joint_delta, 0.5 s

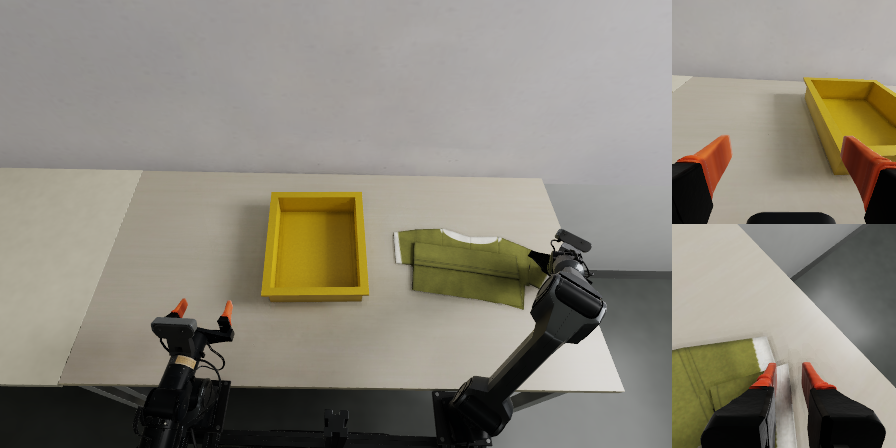R joints -47 126 -78 -28 17 26, 400 -636 27, 38 -44 -82, -63 -76 12, 24. L joints -3 -1 1 -1 19 -5, 178 298 173, 97 -3 -23, -2 -100 7, 100. Camera -138 0 996, 56 1 -83, 5 -100 2

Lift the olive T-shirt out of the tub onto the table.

R502484514507505501502
